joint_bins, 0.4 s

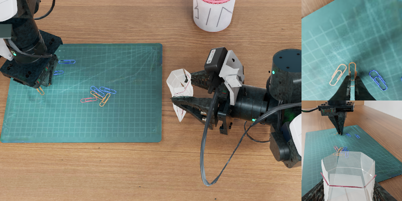R joints 13 123 40 63 -56 -15, 369 -16 70, 32 93 -19, 94 -33 -2, 48. L joints -1 126 92 -54 1 -66, 419 247 18, 1 -2 -100, 92 -40 2, 7. Camera -22 7 715, 50 5 -87, 4 -100 -3

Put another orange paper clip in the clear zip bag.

128 128 128 128 128 128 117 128 118 128 128 128 127 7
